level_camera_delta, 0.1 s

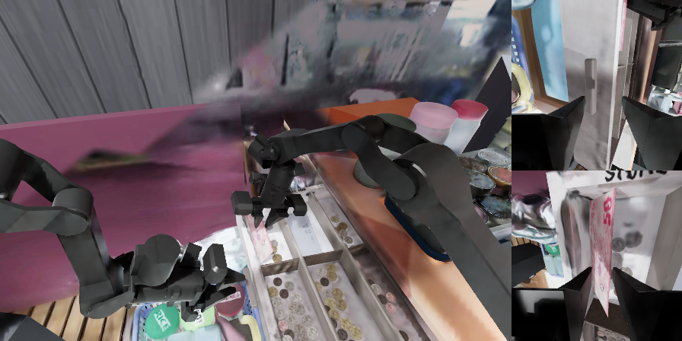R 16 519 404, -26 96 -11, 94 28 22, 24. L -43 518 246, 86 46 23, 44 -89 12, 45. Camera 454, 0 64 77, 100 0 0

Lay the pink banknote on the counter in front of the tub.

R494500498498500508491 L500500500500500500501
